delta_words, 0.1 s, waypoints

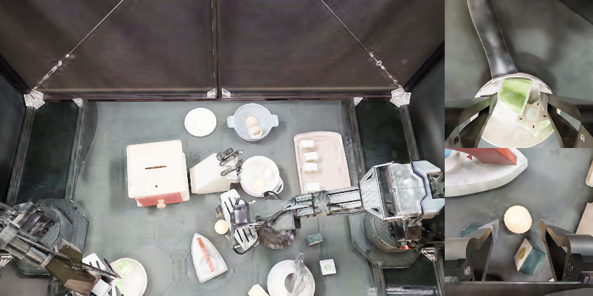R 14 1006 186, -29 95 7, -40 -19 90, 52. L -273 1006 30, -2 100 2, -49 -3 87, 55. Camera 1036, 1 92 38, 100 -1 0

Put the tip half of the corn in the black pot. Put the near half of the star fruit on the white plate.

R left 1 down 12 away 1 tipaway 0 open 1 L left 6 down 15 away 1 tipaway 1 cw 1 tipleft 1 open 1
